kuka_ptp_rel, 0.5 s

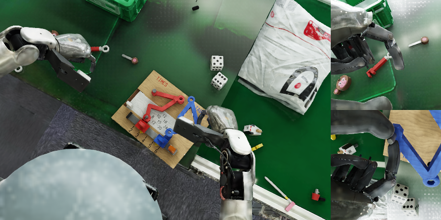R joints -30 -2 27 -74 60 38 -3, 413 -66 89, -16 35 -92, 92 39 -1, 7, tips 89 107 102, 39 127 128, 15 103 70, -4 109 76, -20 104 68. L joints -37 52 -40 -93 -20 -43 -5, 375 314 164, -26 -16 -95, -89 43 16, 37, tips 96 -103 97, 41 -149 134, 15 -102 70, -3 -112 70, -17 -107 70. Camera 141 -94 1157, 24 13 -96, 47 -88 0

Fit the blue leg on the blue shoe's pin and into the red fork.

R: PTP_REL {A1 -0.07, A2 0.23, A3 0.59, A4 3.02, A5 0.66, A6 -2.80, A7 -1.08}
R: GRIP(0.0)
L: GRIP(42.5)
